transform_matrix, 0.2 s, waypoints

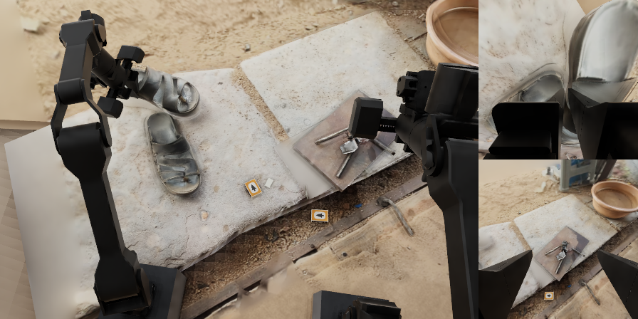R 353 -222 363, 73 1 -68, 1 -100 0, 86. L 486 354 115, 14 -23 -96, 97 -15 18, 4. Camera -27 6 905, 42 6 -91, 14 -99 0
right matrix: 0.678 0.014 0.735 0.353 0.009 -1.000 0.011 -0.222 0.735 -0.001 -0.678 0.363; gripper: 0.086
left matrix: 0.187 0.972 0.141 0.486 0.961 -0.151 -0.233 0.354 -0.206 0.179 -0.962 0.115; gripper: 0.004

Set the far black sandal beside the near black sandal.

left matrix: 0.721 0.686 -0.093 0.358 0.667 -0.724 -0.175 0.429 -0.188 0.064 -0.980 0.101; gripper: 0.000
